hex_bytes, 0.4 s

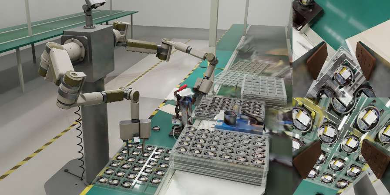R -53 835 1493, 0 100 -1, -98 0 -19, 67. L 312 784 2041, -42 86 -30, -35 15 92, 48. Camera 896, 0 34 94, 100 0 0

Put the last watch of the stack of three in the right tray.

2F860B7ED8047FA4AF3408BF731A3EA42B8F4BD6E9
